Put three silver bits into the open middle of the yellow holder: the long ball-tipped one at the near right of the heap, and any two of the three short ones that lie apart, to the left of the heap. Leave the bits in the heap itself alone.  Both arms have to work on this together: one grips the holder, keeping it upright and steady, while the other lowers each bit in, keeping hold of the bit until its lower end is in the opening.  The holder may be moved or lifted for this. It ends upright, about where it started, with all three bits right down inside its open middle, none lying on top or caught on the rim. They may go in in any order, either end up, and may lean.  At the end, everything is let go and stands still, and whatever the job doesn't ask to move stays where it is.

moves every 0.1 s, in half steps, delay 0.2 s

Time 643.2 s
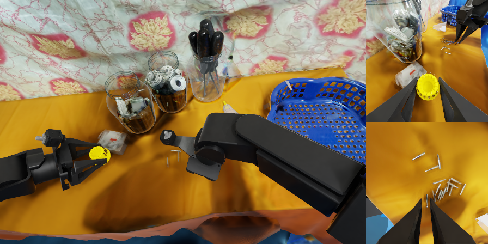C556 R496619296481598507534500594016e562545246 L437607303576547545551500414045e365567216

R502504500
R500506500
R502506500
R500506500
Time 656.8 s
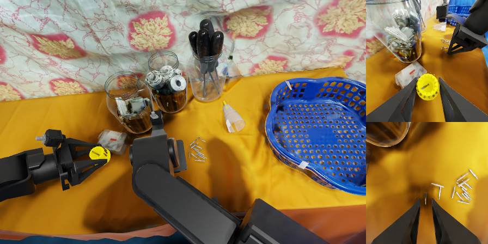C556 R475618300496596529599500513023e535569240 L437607303576547545551499414045e365567216

R496510502
R498510502
R502510500
R502508500
R502508498e503492506
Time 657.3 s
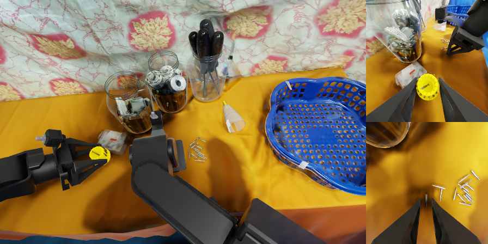C556 R475619301496596529599500512023e535568240 L437607303576547545551499414045e365567216

R500510496e503490508
R504510498
R508508499
R510508497
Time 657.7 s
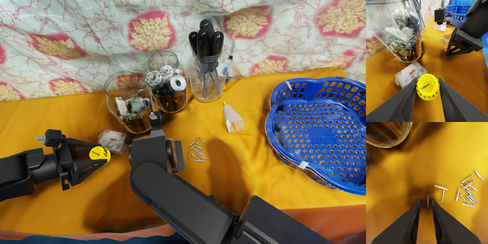C556 R474620300495596529599501512023e534567241 L437607303576547545551499414045e365567216

R510508499
R508508497
R510508499
R510508497
R508508497
R506508497
R508506497498500498476
R510506499498500498476
R508506497498500498490
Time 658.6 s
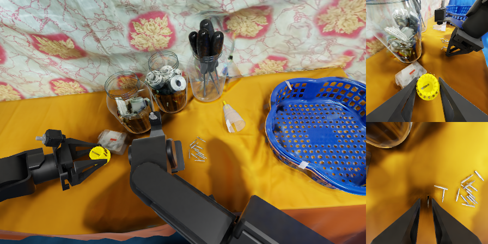C556 R474620301495596529599501512017e534567241 L437607303576547545551499414045e365567216

R506504497
R506498497500498500500
R506492499502496502500
R502480500507490507498
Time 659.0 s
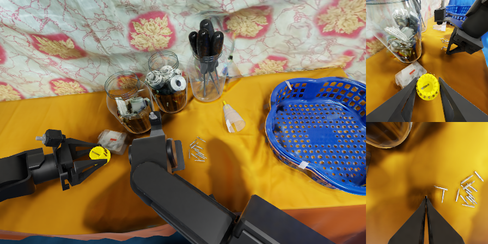C556 R474620301495595529599501512002e535567241 L437607303576547545551499414045e365567216

R498468500511486511498
R486460499516480515498
R476460498518476518498
R472462499518476520498
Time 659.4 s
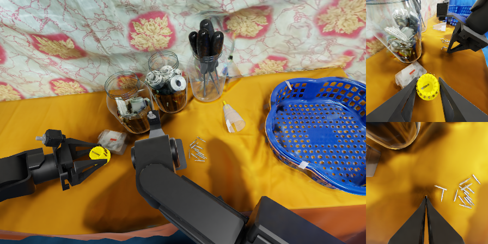C556 R473617300489594533598504521002e539567240 L437607303576547545551499414045e365567216

R472464501518474520498
R472466501518474520498
R474466503518476520498
R474466503516476520498
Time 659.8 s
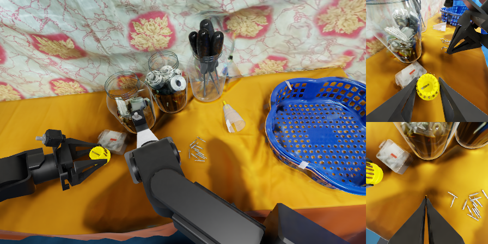C556 R465611300470586541590512543002e543568238 L437607303576547545551499414045e365567216

R476468502518476520498
R477468506518476520498
R478472504516476518498
R479474508518478518498
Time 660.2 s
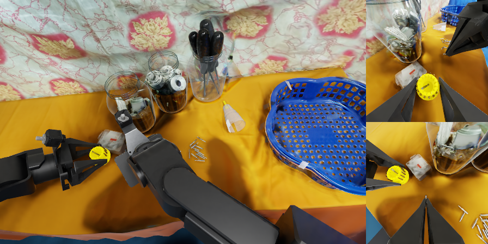C556 R457606299449575543576517563002e546568237 L437607303576547545551499414045e365567216

R483478514518480518498
R485480516518480516498
R486476518520478514498
R482474518520478514498
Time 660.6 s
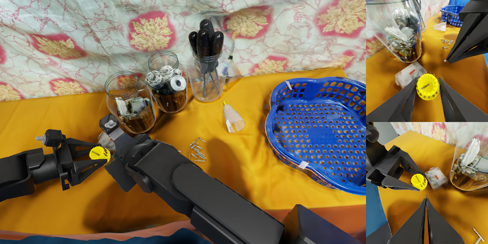C556 R448601297430560538559518579002e548568237 L437607303576547545551499414045e365567216

R480478516520476514498
R475484513520476514498
R469482511519476512498
R465484510517476512498
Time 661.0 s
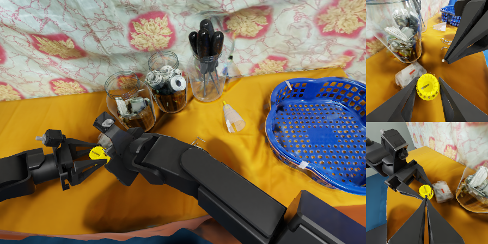C556 R443596298415543531540514591002e547564240 L437607303576547545551499414045e365567216

R465490514517478512498
R471504515515482509498
R475512515513486505498
R483514514506492501498
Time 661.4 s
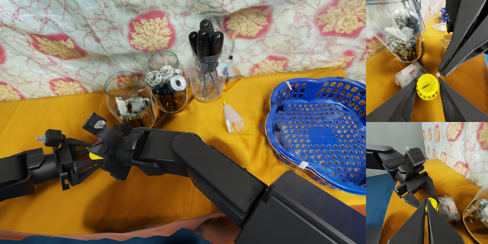C556 R436593298406529519521505598002e541560245 L437607303576547545551499414045e365567216

R489510513504498500498
R497510510
R498512504
R496514502
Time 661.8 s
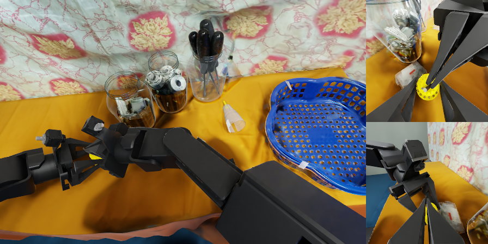C556 R433595299404525515516502599002e534557248 L437607303576547545551499414045e365567216

R494508501
R496508500
R498508502
R498514504
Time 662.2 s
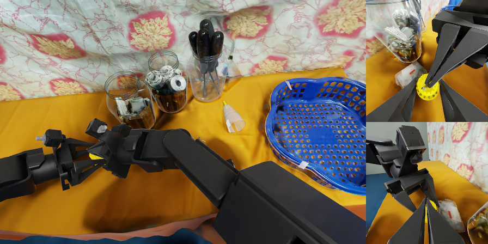C556 R433598300405525516517501599002e533557248 L437607303576547545551499414045e365567216

R496510502
R496502502
hold
hold
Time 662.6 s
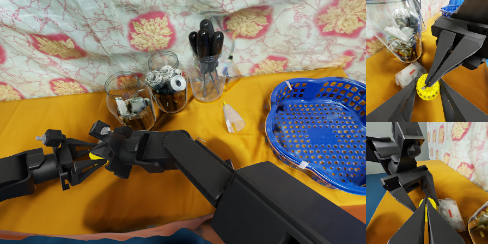C556 R433600300405525516517501599002e532557248 L437607303576547545551499414045e365567216

R496498500
hold
R496496500
R498496500
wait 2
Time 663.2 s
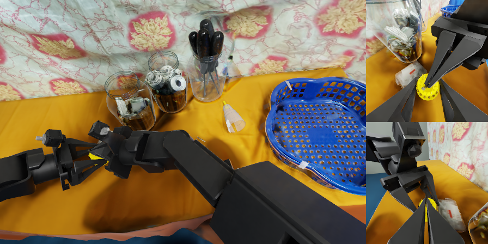C556 R433600300405525516516501599002e531557248 L437607303576547545552499414045e365567216

hold
hold
R500498500500500500514
R500498502500500500509
R500500502500500500506
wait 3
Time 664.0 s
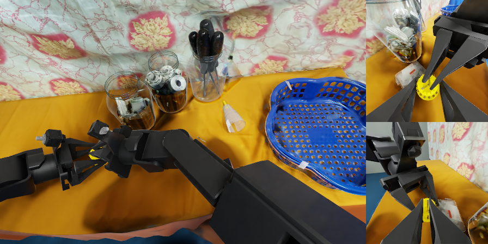C556 R433600300405526516516500599011e531557248 L437607303576547545552499414045e365567216

R504496500498502500500
R510492499496506498500
R524488498491514495500
R536482496489520495500
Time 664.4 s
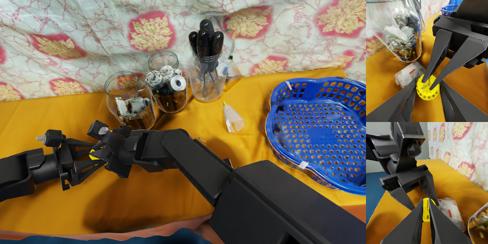C556 R432600300405528516516501599011e532557248 L437607303576547545551499414045e365567216

R548494493485524493500
R545498491483528492500
R541498492483528492506
R541500492483526492506
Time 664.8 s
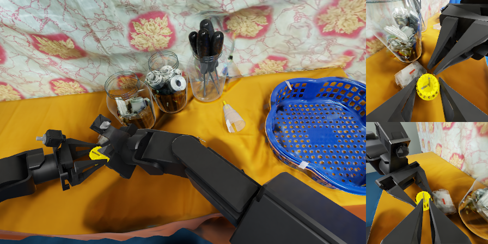C556 R439600302412539528533507594011e541561244 L437607303576547545551499414045e365567216

R544506496483528492506
R546508497483530492500
R548510495483530490505
R546508495483528490500
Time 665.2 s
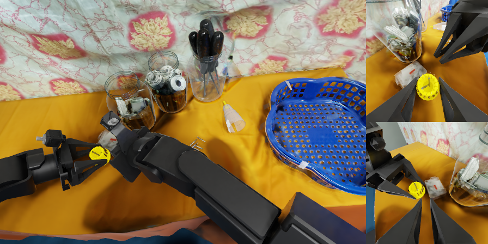C556 R447601302424551540553513584017e546566239 L437607303576547545551499414045e365567216

R546506497483528490505
R546510499483530490500
R548514497485530489500e502522478
R548516497485530487500e498522480
